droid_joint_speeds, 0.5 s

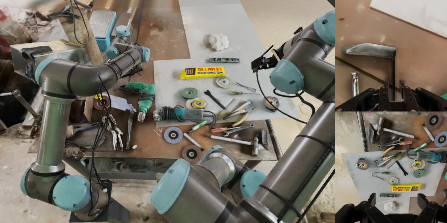R joints 45 -127 110 -94 -70 -41, 371 -389 434, 48 0 -88, 1 100 1, 87. L joints 72 -39 63 -114 -90 -133, 789 214 20, 0 1 -100, -91 -42 0, 28. Camera -160 -17 969, 55 0 -83, -2 -100 -1

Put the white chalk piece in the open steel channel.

[0.00, 0.00, 0.00, 0.00, 0.00, 0.00, 0.01, 0.00, -0.06, -0.06, 0.12, 0.00, 0.00, 0.57]
